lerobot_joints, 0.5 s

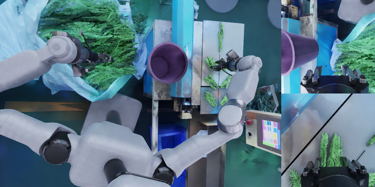R joints -140 -54 55 33 65 -7 -64, 642 -496 767, 12 4 -99, 87 -48 9, 44. L joints 140 12 -113 -121 -4 -26 59, 394 163 893, 19 -48 -85, -32 79 -52, 49. Camera 278 97 1717, 1 -18 -98, 33 -93 18
{"right_j1.pos": -139.5, "right_j2.pos": -54.4, "right_j3.pos": 54.9, "right_j4.pos": 33.4, "right_j5.pos": 65.0, "right_j6.pos": -7.3, "right_j7.pos": -64.1, "right_grip.pos": 50, "left_j1.pos": 139.9, "left_j2.pos": 11.8, "left_j3.pos": -112.8, "left_j4.pos": -120.8, "left_j5.pos": -4.2, "left_j6.pos": -25.7, "left_j7.pos": 58.8, "left_grip.pos": 56}

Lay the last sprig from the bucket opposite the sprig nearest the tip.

{"right_j1.pos": -139.7, "right_j2.pos": -54.5, "right_j3.pos": 54.9, "right_j4.pos": 33.0, "right_j5.pos": 65.1, "right_j6.pos": -7.2, "right_j7.pos": -64.3, "right_grip.pos": 67, "left_j1.pos": 139.9, "left_j2.pos": 11.8, "left_j3.pos": -112.8, "left_j4.pos": -120.8, "left_j5.pos": -4.2, "left_j6.pos": -25.7, "left_j7.pos": 58.8, "left_grip.pos": 56}
